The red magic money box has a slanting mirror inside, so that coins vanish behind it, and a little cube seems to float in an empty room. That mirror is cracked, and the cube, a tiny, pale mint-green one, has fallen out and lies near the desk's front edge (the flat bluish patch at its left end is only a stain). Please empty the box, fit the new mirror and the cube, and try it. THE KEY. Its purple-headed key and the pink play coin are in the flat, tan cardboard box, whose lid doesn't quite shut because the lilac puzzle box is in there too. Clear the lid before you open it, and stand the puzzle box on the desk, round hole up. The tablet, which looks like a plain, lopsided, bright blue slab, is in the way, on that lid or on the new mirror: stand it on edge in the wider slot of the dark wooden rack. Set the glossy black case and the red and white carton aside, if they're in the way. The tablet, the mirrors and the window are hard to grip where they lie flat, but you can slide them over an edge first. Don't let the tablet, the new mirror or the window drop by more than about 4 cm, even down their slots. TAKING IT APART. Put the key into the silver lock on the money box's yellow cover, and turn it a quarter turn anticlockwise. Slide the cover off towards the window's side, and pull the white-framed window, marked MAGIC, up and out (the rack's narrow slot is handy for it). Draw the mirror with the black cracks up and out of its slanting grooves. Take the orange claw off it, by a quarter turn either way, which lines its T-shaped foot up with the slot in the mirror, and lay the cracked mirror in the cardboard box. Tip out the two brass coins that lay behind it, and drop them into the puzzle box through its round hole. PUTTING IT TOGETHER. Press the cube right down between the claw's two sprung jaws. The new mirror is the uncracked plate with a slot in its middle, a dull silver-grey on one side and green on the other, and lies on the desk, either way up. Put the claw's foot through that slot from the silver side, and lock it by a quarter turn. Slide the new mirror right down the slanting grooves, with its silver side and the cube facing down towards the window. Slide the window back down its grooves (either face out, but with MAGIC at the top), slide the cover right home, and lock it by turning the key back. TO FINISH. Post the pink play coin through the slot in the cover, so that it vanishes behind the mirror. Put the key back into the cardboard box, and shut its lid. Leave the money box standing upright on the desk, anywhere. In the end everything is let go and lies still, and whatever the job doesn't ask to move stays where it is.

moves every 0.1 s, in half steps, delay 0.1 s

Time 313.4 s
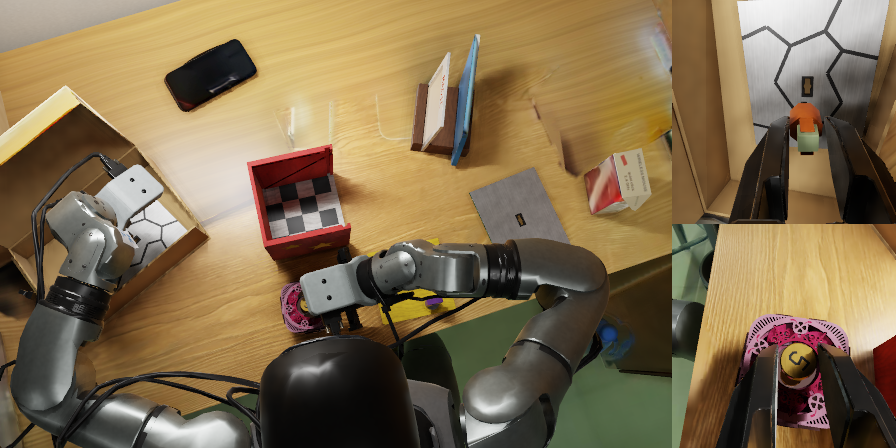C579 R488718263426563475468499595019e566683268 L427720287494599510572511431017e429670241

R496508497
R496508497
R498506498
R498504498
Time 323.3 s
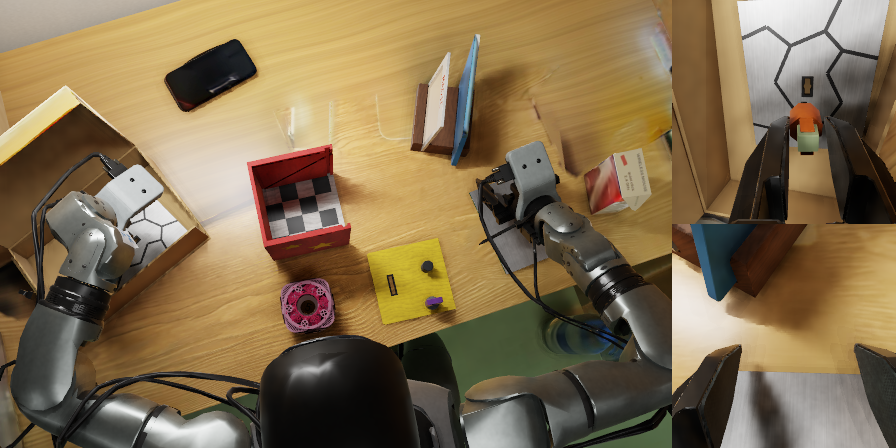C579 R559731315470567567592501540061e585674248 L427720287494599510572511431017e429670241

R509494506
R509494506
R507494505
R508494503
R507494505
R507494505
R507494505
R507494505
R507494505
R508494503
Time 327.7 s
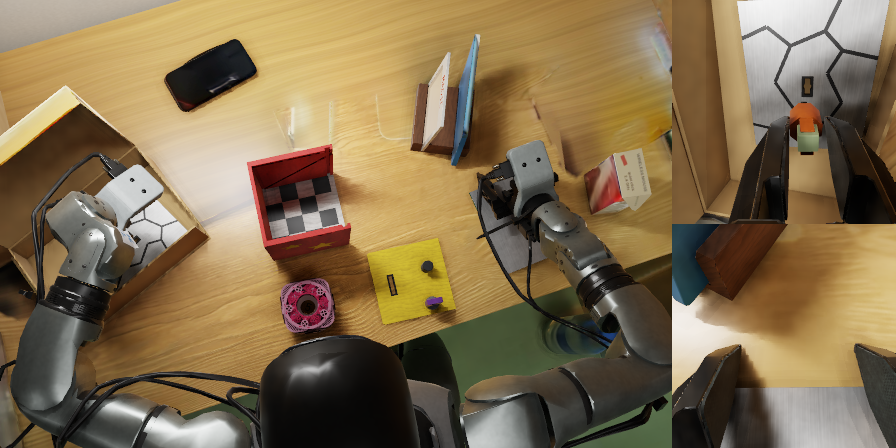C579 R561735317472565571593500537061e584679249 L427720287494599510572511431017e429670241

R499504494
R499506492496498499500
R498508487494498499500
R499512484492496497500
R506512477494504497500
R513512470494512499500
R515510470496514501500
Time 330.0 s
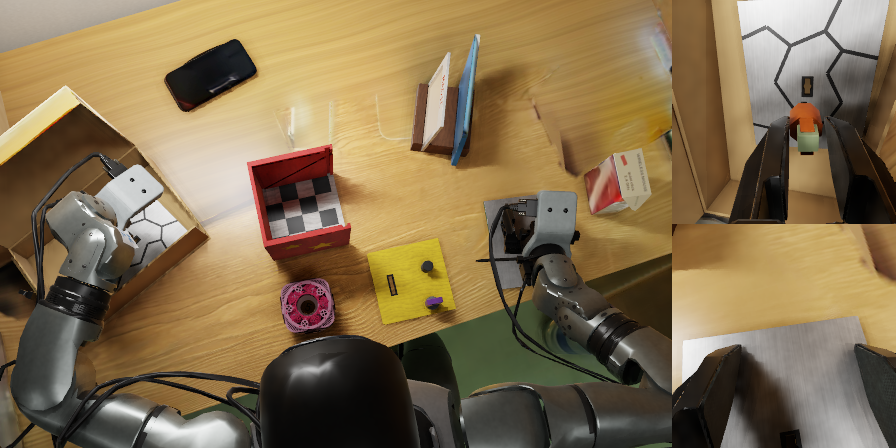C579 R572734302502564577600500497061e588673238 L427720287494599510572511431017e429670241

R504514468494512501500
R504514468494510501500
R501516470494510501500
R501516470494510501500
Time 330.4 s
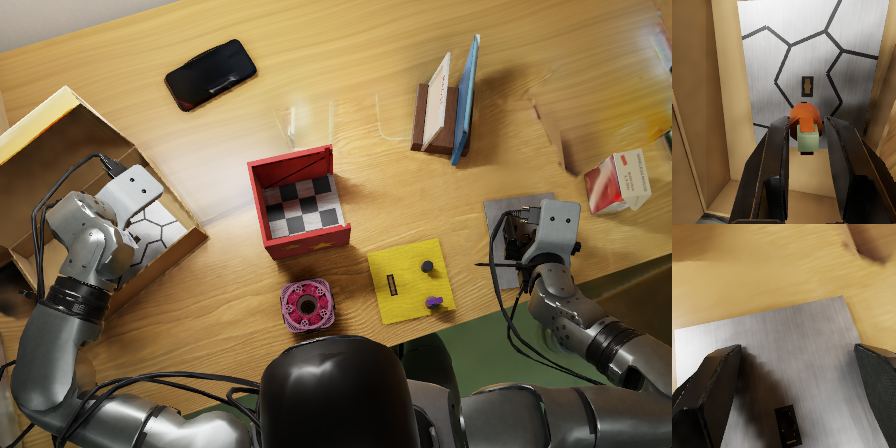C579 R573734299508564576599500490061e588673236 L427720287494599510572511431017e429670241

R501516472492508501500
R501516470491508503500
R501516474492506501500
R501516474492506501500
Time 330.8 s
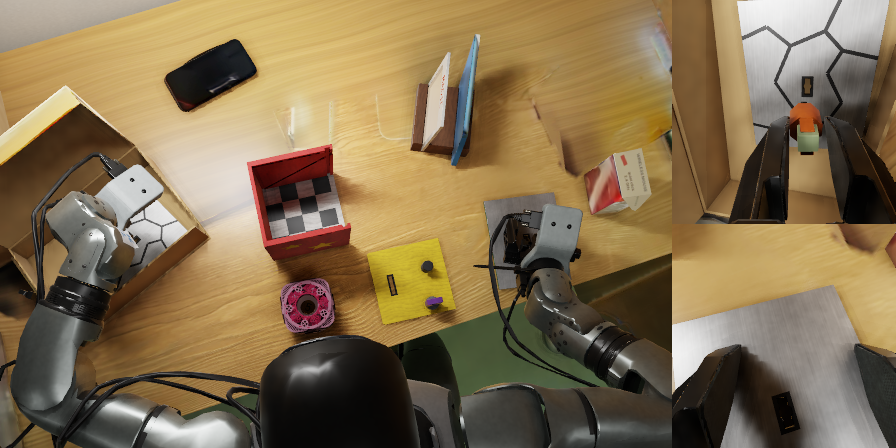C579 R573734297511564576599500485061e588673236 L427720287494599510572511431017e429670241

R501516474492506501500
R501516472494506501500
R501516474494506501500
R501516474492506501500
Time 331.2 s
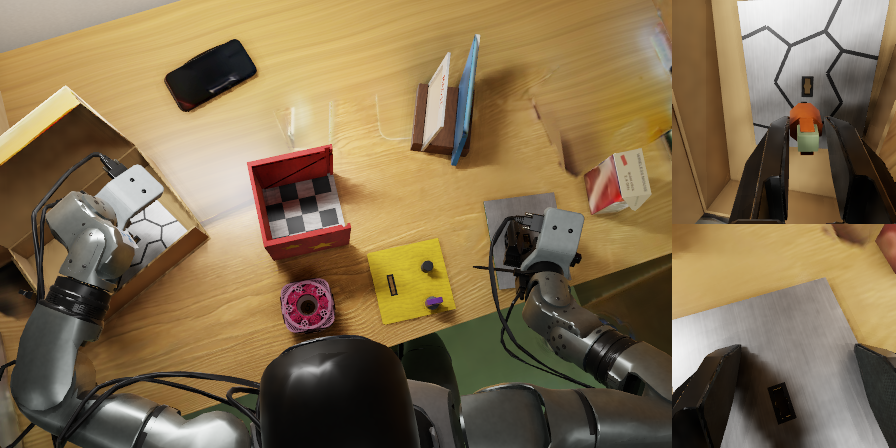C579 R574734296514564576598501481061e588674235 L427720287494599510572511431017e429670241

R499516471492506501500
R499516469491506503500
R499516471491506503500
R501516472492506501500
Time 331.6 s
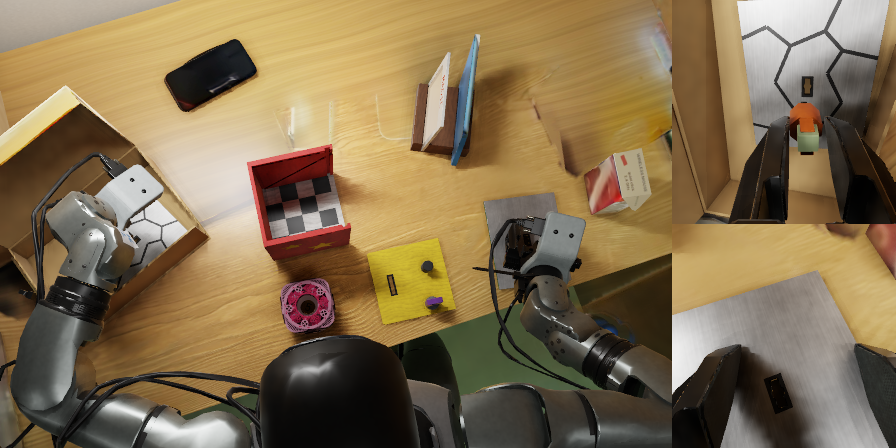C579 R574734294517564575597501477061e588674234 L427720287494599510572511431017e429670241

R501516474492504501500
R498516475494504501500
R498516477492502501500
R498516479492500501500
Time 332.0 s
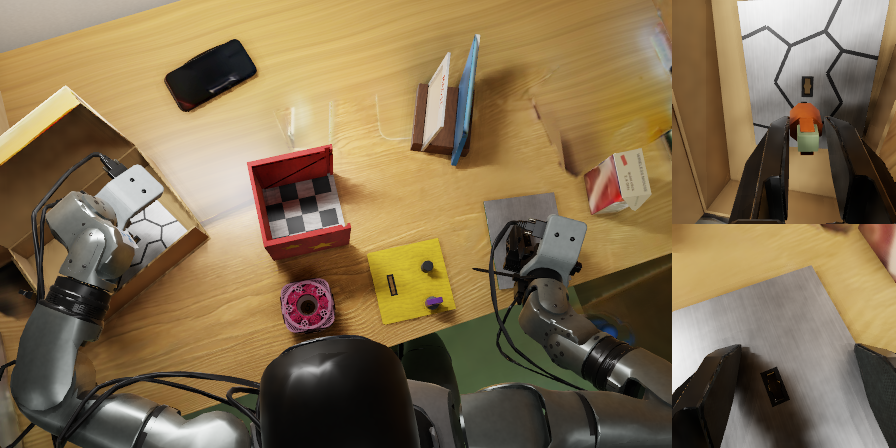C579 R575734294519564575597501475061e588674234 L427720287494599510572511431017e429670241

R498516479492500501500
R498516479492500501500
R498516479492500501500
R498516479492500501500
R498516479492500501500
R498516479492500501500
R498516479492500501500
R498516479492500501500
R497516481492500501500
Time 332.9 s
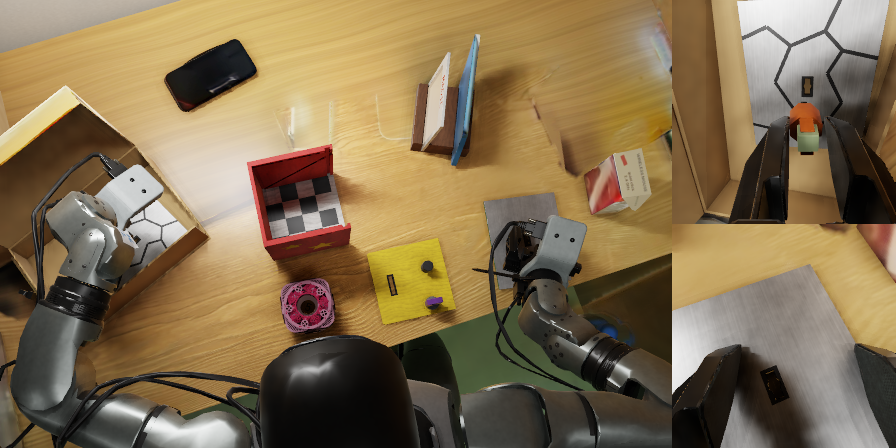C579 R575734293519564575597501475061e588674234 L427720287494599510572511431017e429670241

R499514486494500501500
R498512487494500501500
R498496487494500501500
R498480487494498501500
R494478499491494503500
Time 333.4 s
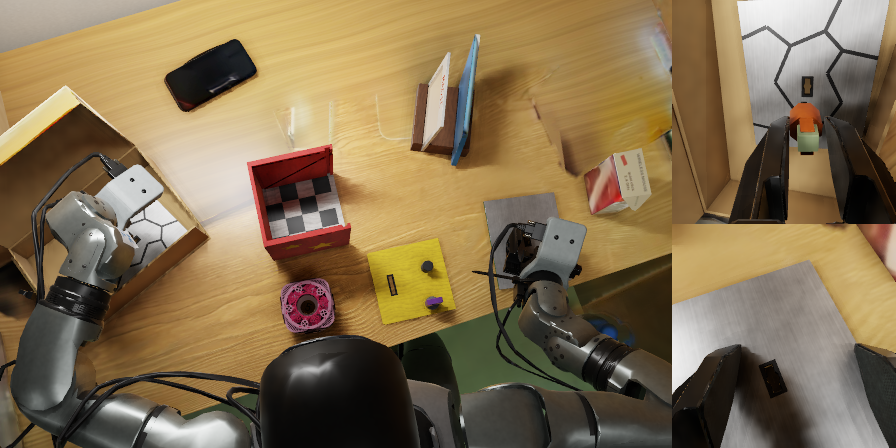C579 R575734291519566573597500475061e588673234 L427720287494599510572511431017e429670241

R488478522495490503500
R485478538495488503500
R485480536494486501500
R493484529494490501500
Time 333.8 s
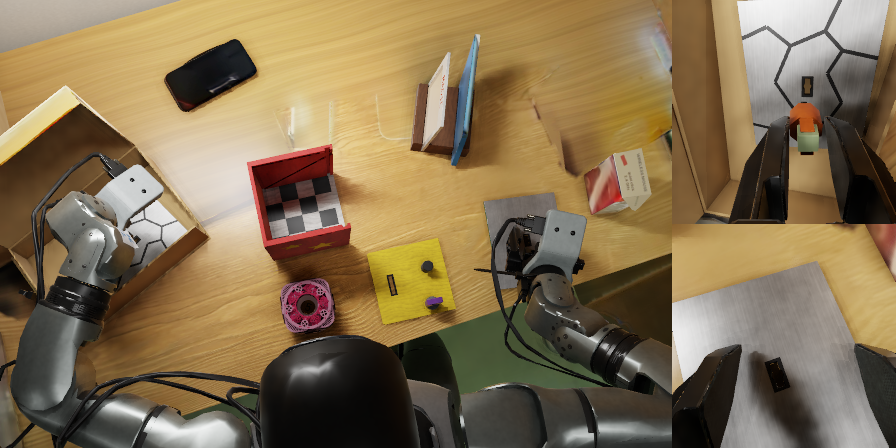C579 R574732293515571569598498481061e589668236 L427720287494599510572511431017e429670241

R493490529494488501500
R492490531494488501500
R492490533494486501500
R495492530494486501500
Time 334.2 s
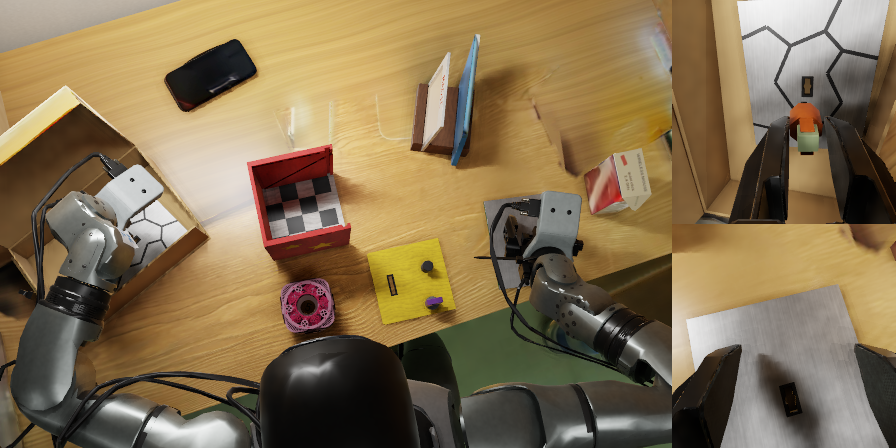C579 R572731297509575566599498489061e588666240 L427720287494599510572511431017e429670241

R498492524498490500500
R498492522498490500500e499510504
R496492524498490500500e499514504
R497490528498490500500
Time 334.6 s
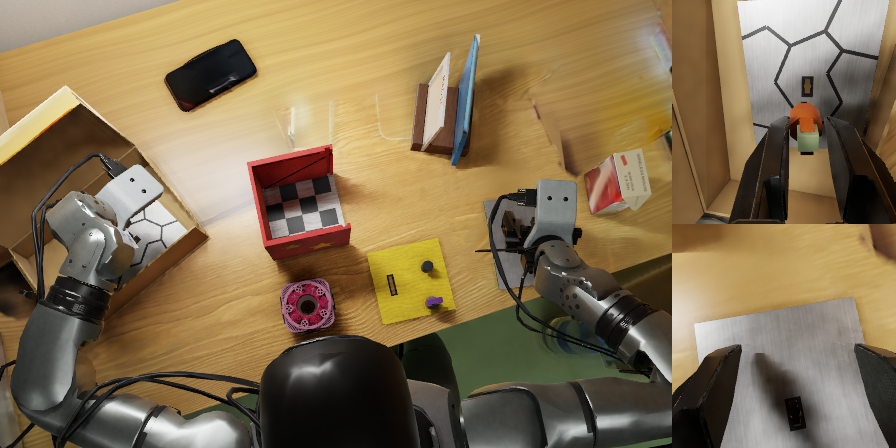C579 R570732300503579561600499497061e588667241 L427720287494599510572511431017e429670241

R497488528498490500500
R497488526500492500500
R498492522500492500500
R499492518500494500500
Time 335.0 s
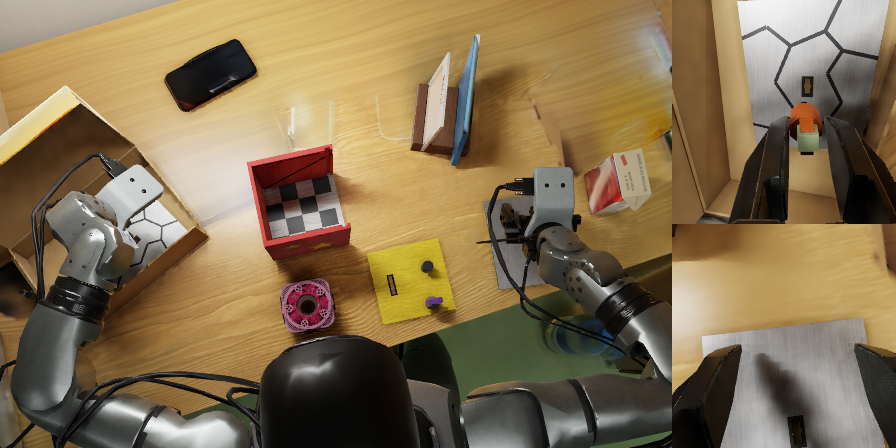C579 R569732302500581559600499503061e587668243 L427720287494599510572511431017e429670241

R498490520500494500500
R496490520500494500500e497516504
R496492520500494500500e497518504
R500488522502494500500
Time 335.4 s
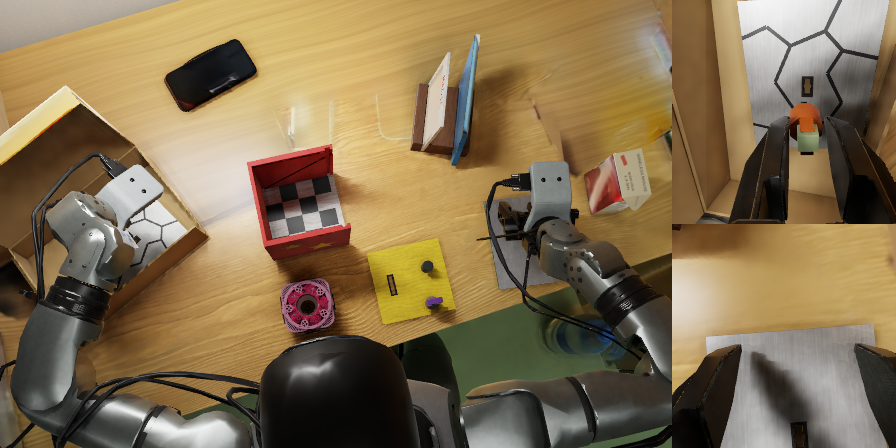C579 R568732303497583556600499506061e587670244 L427720287494599510572511431017e429670241

R502484525504494501500
R500484524504494501500
R496486522502494500500
R496490522502494500500
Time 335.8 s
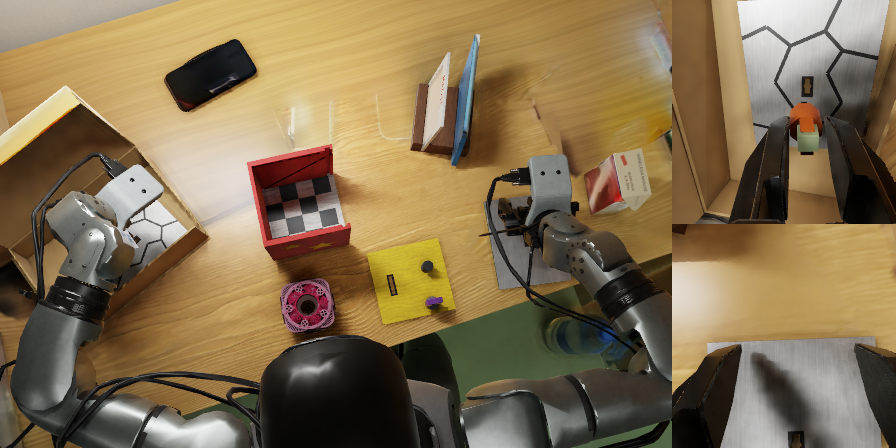C579 R568732305495584554599499510061e586671245 L427720287494599510572511431017e429670241

R496490520500494500500
R498490520
R501490518502498500500e497514506
R501490516e498514500
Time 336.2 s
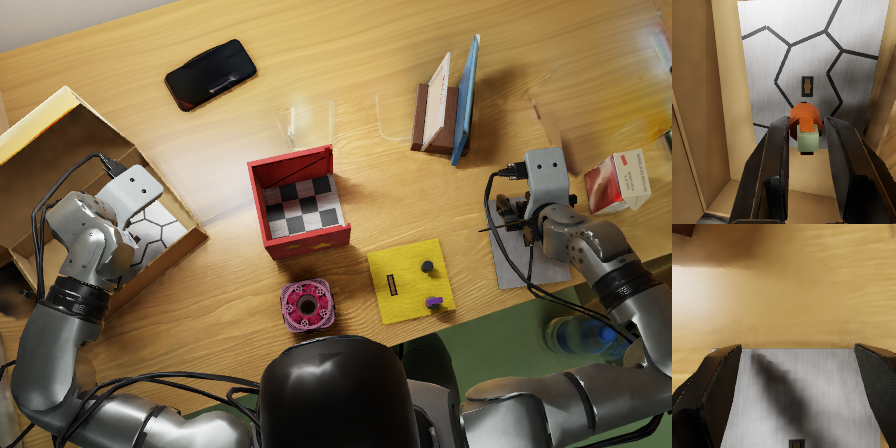C579 R568732306493586551599500514061e586672247 L427720287494599510572511431017e429670241

R503484517506500501500
R503482517508500499500
R499484516508500501500
R499484516508500501500
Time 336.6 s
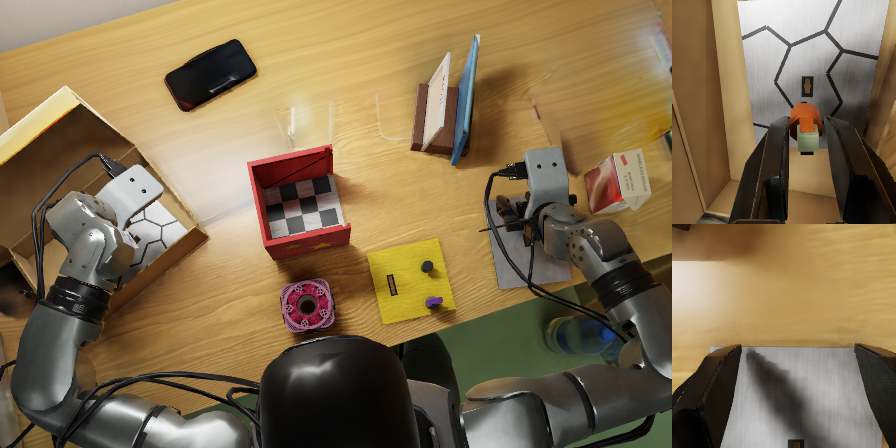C579 R568733306493586550599500514061e586674247 L427720287494599510572511431017e429670241

R499484518508500501500
R499484518508500501500
R499484516508500501500
R499484516508500501500
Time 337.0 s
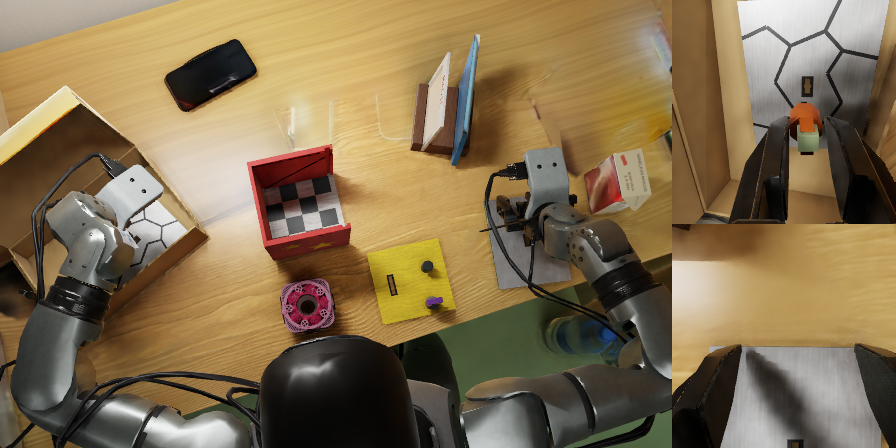C579 R568733306492586550599500514061e586674247 L427720287494599510572511431017e429670241

R499484518508500501500
R499482518508500499500
R499482518508502499500
R499482518508502501500
R499484518508500501500
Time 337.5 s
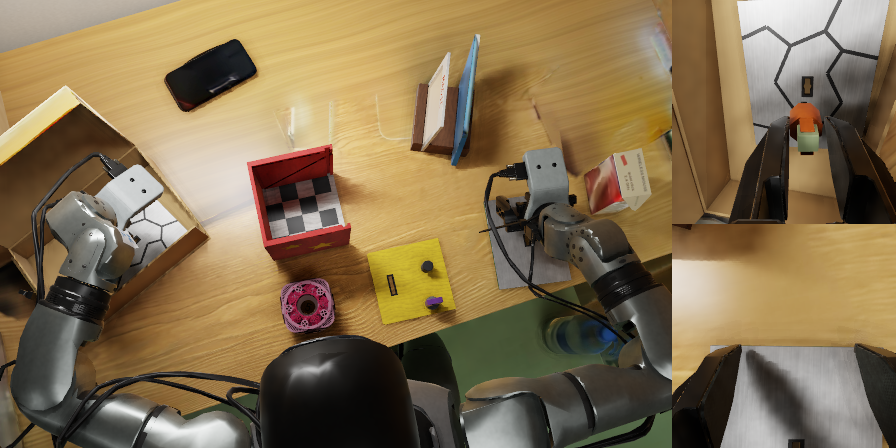C579 R568733306493586550599500515061e586674247 L427720287494599510572511431017e429670241

R499484518508500501500
R499484518508500501500
R499482518508502501500
R499482518508502501500
R499484518508502501500
R499484518508500501500
R497484518508500501500
R497482518508500501500
R499484518508500501500
R497484518508500501500
R499482518508500501500
R499482518508502501500
R499482518508502501500
R499484518508500501500
R499484518508500501500
R499482518508500501500
R499484518508502501500
R499484516508502501500
R499482518508500501500
R497482518508500501500
R499484518508500501500
R499486518508500501500
R498488520508500501500
R498490520508500501500
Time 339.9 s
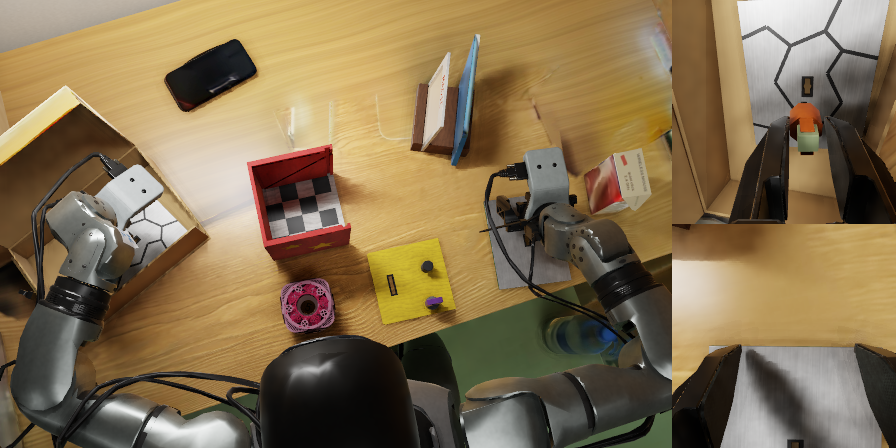C579 R568733306493586550599500515061e586674247 L427720287494599510572511431017e429670241

R496492520508500501500
R496494520508500501500
R496494522510500502500
R498490520510500500500
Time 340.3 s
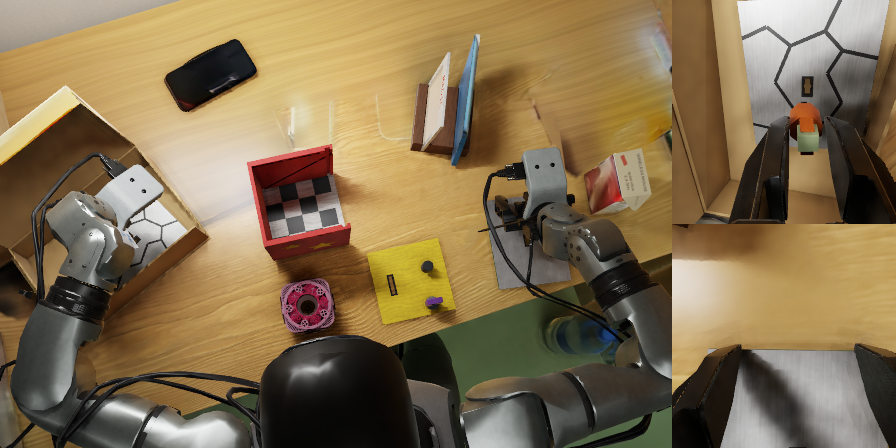C579 R567735306492586550599500515061e585675247 L427720287494599510572511431017e429670241

R498490520508500499500
R499492516508500501500
R499494516506500501500
R501496516506502501500
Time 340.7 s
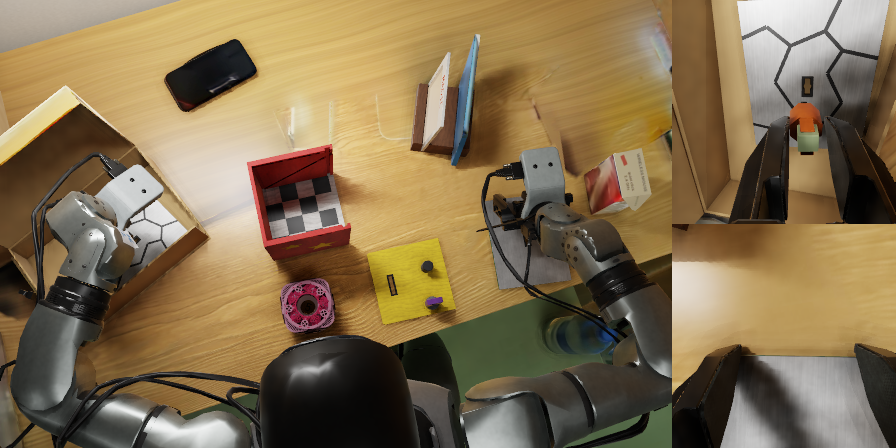C579 R567735307492585551599500515061e585676247 L427720287494599510572511431017e429670241

R501494514
R500496512
R500498510
R500500500500500500500
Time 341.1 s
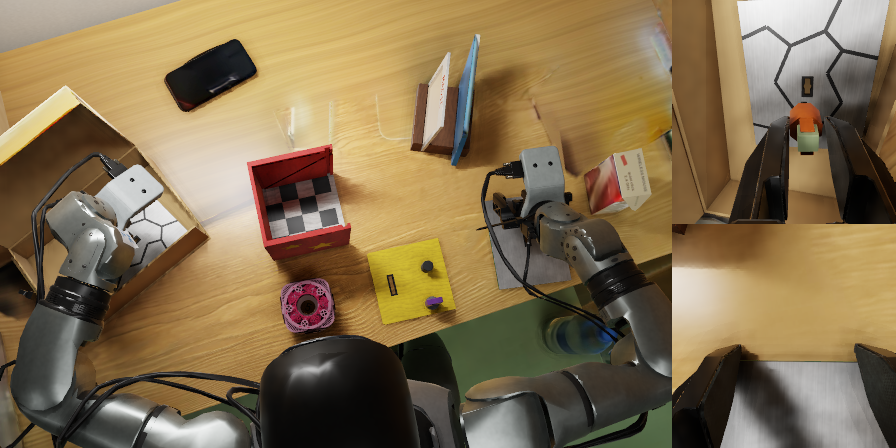C579 R567735308492585552599500515061e585676247 L427720287494599510572511431017e429670241

R500500500
R500498500
hold
R503502505504502503500
R505508509505502505500
R509508495503508505500
R511508482502512502500
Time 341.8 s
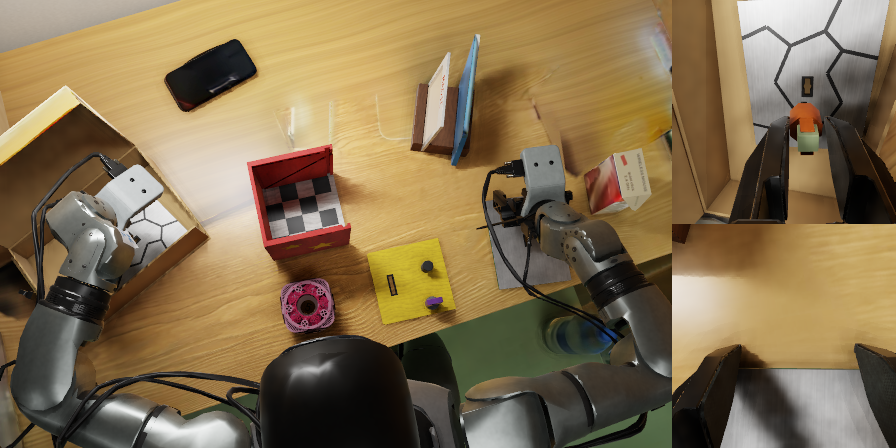C579 R567735309491583555599501514061e585677247 L427720287494599510572511431017e429670241

R512506468498516502500
R512504466498518502500
R511506463496518501500
R511506463496518501500
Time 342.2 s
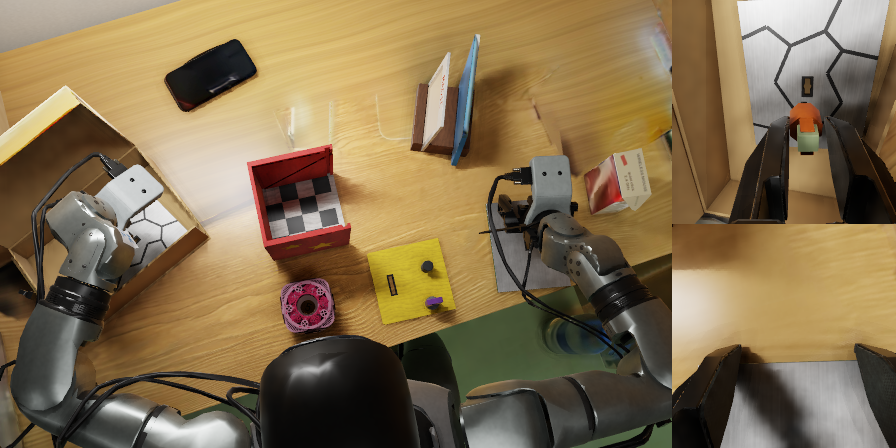C579 R570735306496581558600502505061e586676243 L427720287494599510572511431017e429670241

R507508473494512501500
R505508472494512501500
R505510470494514501500e502514478
R506510468493514503500e501516474
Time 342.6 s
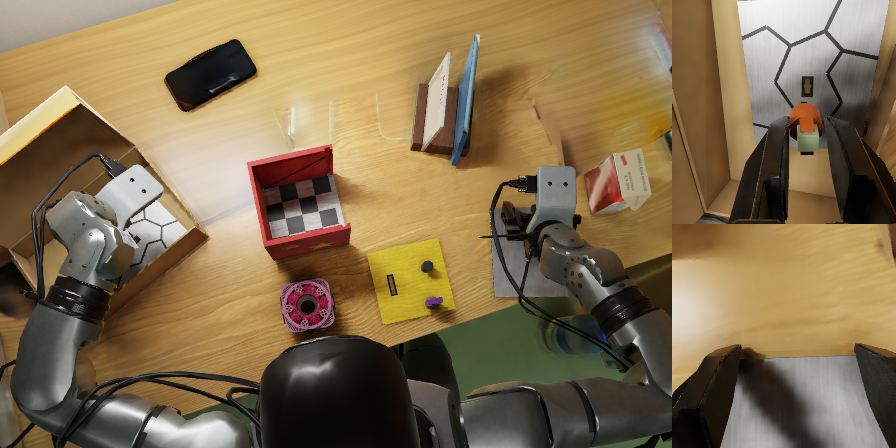C579 R571735303501581558600502497061e587676240 L427720287494599510572511431017e429670241

R505510470493512503500
R506512468492510501500
R506512468494510501500
R505512470494510501500
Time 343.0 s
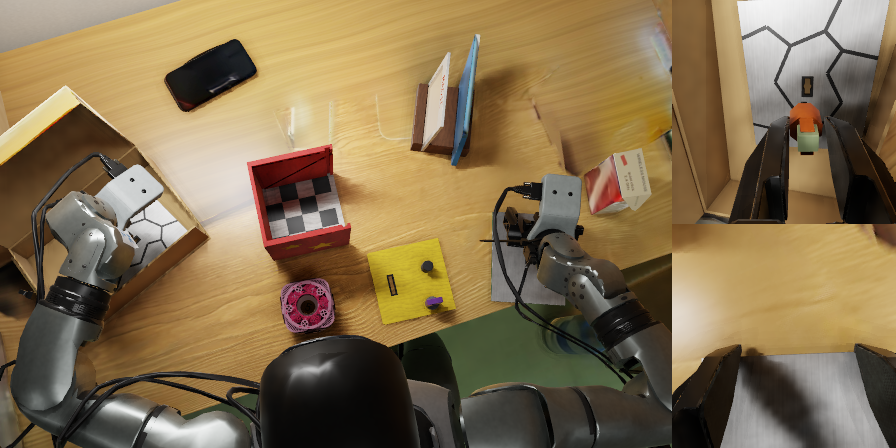C579 R572734300504581559599503490061e587677237 L427720287494599510572511431017e429670241

R503512470494510501500
R501514472491508503500e498518479
R501514474493508503500e496522479
R501512474492506501500
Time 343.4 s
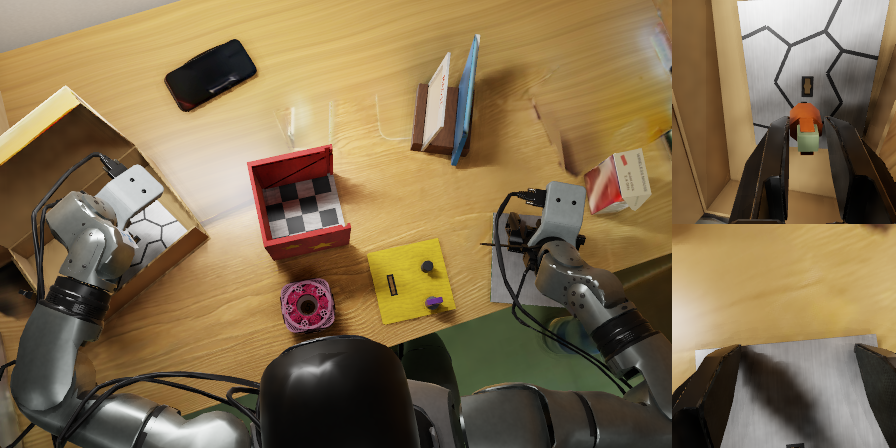C579 R573734298508581559599503483061e587678234 L427720287494599510572511431017e429670241

R501512474492504501500
R501514474492504501500
R500514480493504503500
R500514480493506503500
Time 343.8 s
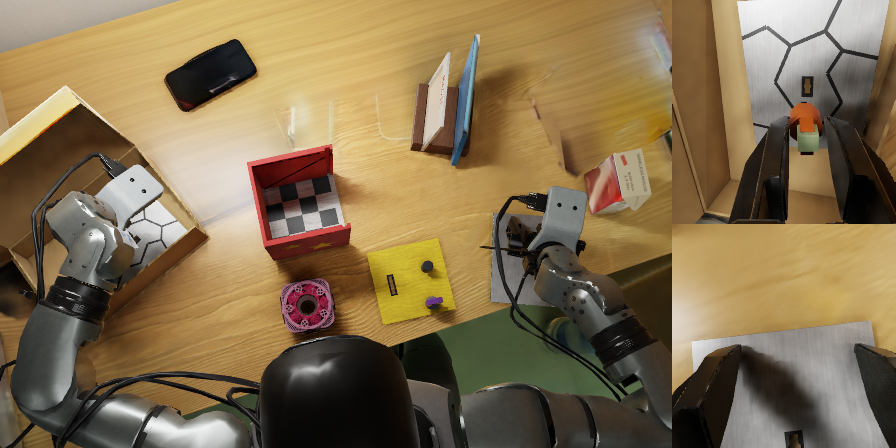C579 R573734296510581558598502481061e587680232 L427720287494599510572511431017e429670241

R500514478491506503500e495520483
R499514473491506503500e493520481
R501514474492504501500
R501514474492504501500
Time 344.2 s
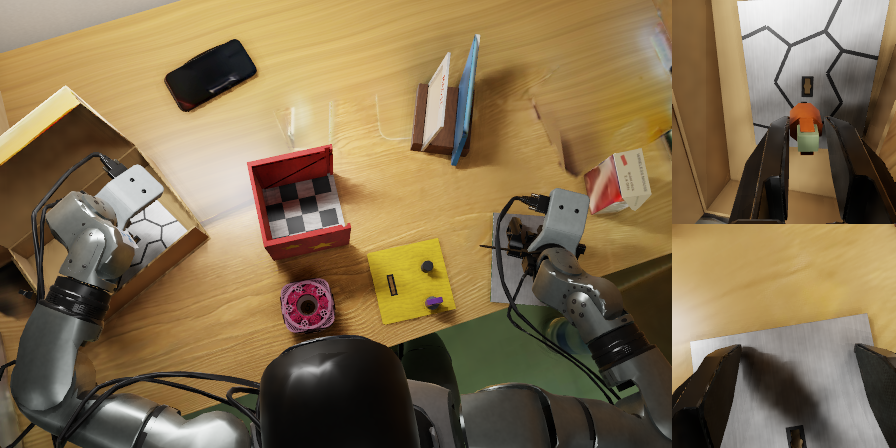C579 R574734295511581558597503477061e586682231 L427720287494599510572511431017e429670241

R501514474492504501500
R501514474492506501500
R500514476493504503500
R500514480493504503500e494516487
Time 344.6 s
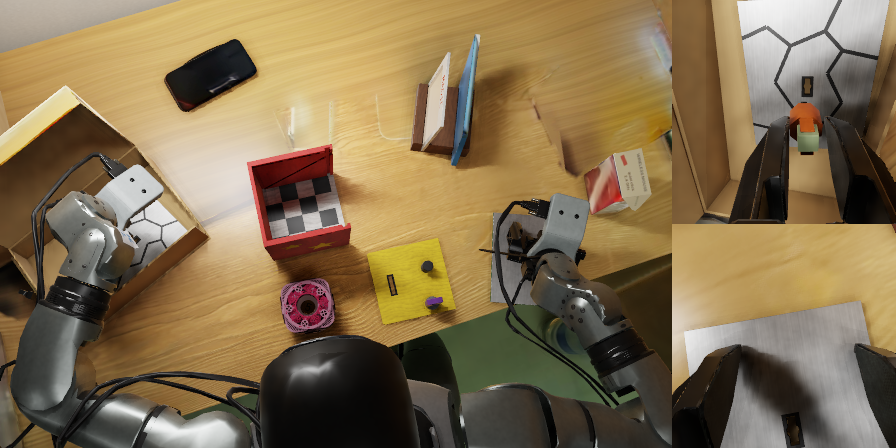C579 R574734293513581557597502475061e586682229 L427720287494599510572511431017e429670241

R499514482493502503500e492518488
R499514484492500501500
R499514486492498501500
R497514485492500501500
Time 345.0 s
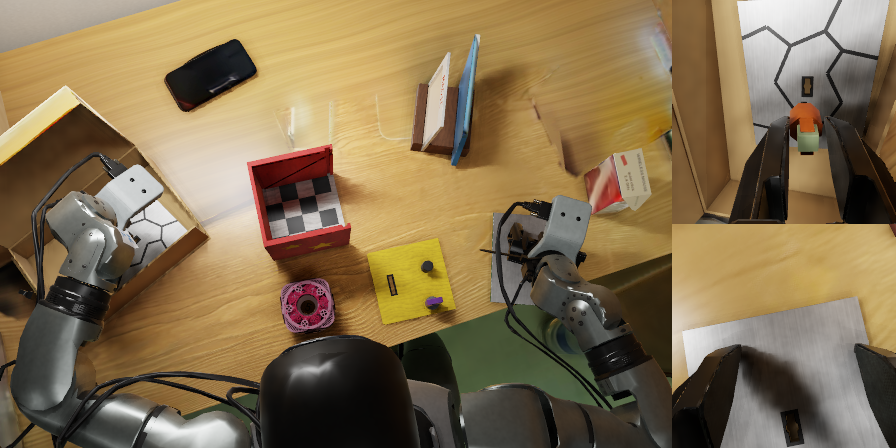C579 R574734293513581557596503474061e586684228 L427720287494599510572511431017e429670241

R497514485493500503500
R497512485493500503500
R499512486493500503500
R499514484494500501500
R499514484493500503500
R499514484494500501500
R499514484492500501500
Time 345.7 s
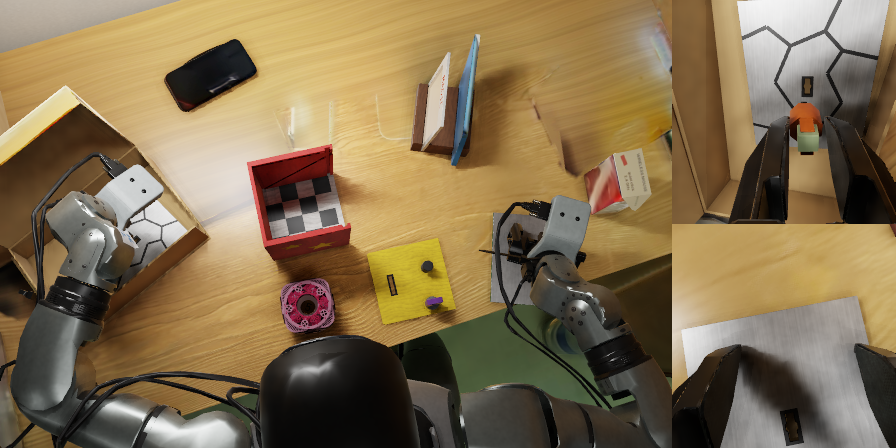C579 R574734293514581557596502474061e586684228 L427720287494599510572511431017e429670241

R499514486492500501500
R499486486491500503500
R499458486493500503500
R502450486501500506500
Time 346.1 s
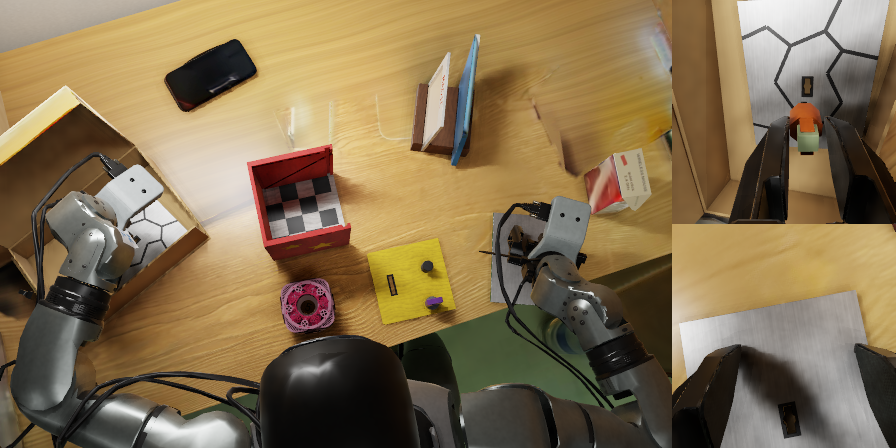C579 R574734290513584553597501474061e586683227 L427720287494599510572511431017e429670241

R506444503516502511500
R514456502522502516500
R516464503525502519500
R513472508520502514500e490510466
